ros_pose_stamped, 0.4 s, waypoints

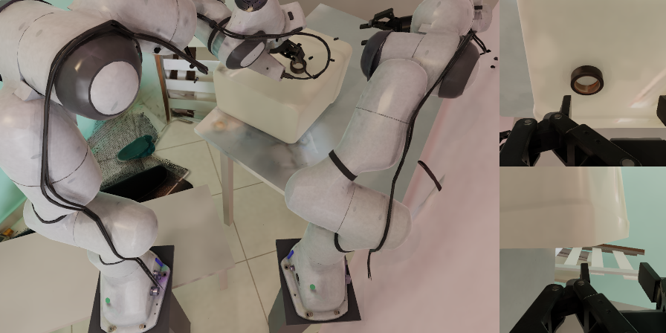R 665 -490 301, 36 84 -39, 18 35 92, 53. L 519 -191 327, 51 -36 -78, 58 81 1, 83. Camera -300 -9 916, 58 -7 -81, -7 -100 4
right_pose: {position: {x: 0.6646, y: -0.4897, z: 0.3015}, orientation: {x: 0.179, y: 0.815, z: 0.540, w: 0.105}}
right_gripper: {position: 0.0532}
left_pose: {position: {x: 0.5189, y: -0.1914, z: 0.3273}, orientation: {x: 0.292, y: 0.897, z: -0.095, w: 0.317}}
left_gripper: {position: 0.0835}

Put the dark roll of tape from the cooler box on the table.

right_pose: {position: {x: 0.6836, y: -0.4953, z: 0.2500}, orientation: {x: 0.163, y: 0.779, z: 0.593, w: 0.122}}
right_gripper: {position: 0.0143}
left_pose: {position: {x: 0.5358, y: -0.2252, z: 0.3153}, orientation: {x: 0.291, y: 0.894, z: -0.102, w: 0.326}}
left_gripper: {position: 0.0780}
